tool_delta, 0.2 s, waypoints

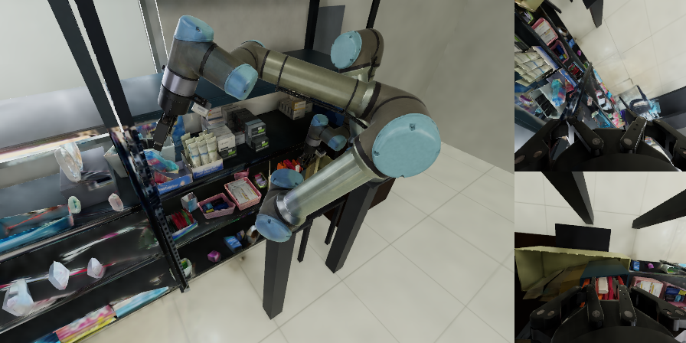R 280 864 1109, -10 99 14, -80 0 -61, 38. L -266 376 586, -45 89 0, 0 0 -100, 88. Camera 785, 1 64 77, 100 -1 0

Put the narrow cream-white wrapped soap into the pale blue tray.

R497500522500499500499 L500500500501500501500
